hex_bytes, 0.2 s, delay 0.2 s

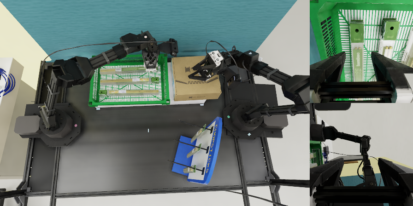R 151 731 376, -89 -13 -45, 12 -99 6, 56. L -22 888 505, 0 100 0, 7 0 -100, 42. Camera 1032, 0 95 33, 100 0 0

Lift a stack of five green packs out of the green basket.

8008008008008008000007D57FB8358008008003F8
